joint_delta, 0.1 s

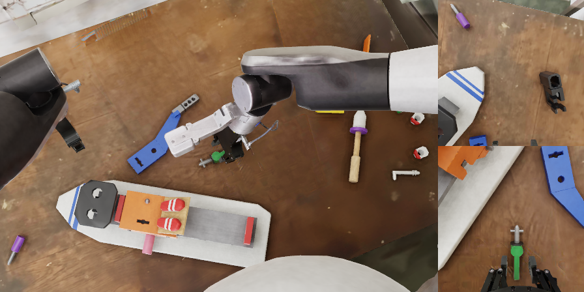R joints 88 45 -112 -98 43 38 39, 389 -114 55, 1 30 -96, 100 -2 0, 31. L joints -106 14 130 -63 129 -40 55, 523 140 141, 5 5 -100, 99 11 5, 48. Camera 154 5 979, 25 -12 -96, -44 -90 0

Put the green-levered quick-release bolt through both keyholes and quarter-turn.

R482488499512500494485501 L499501500499500500500499
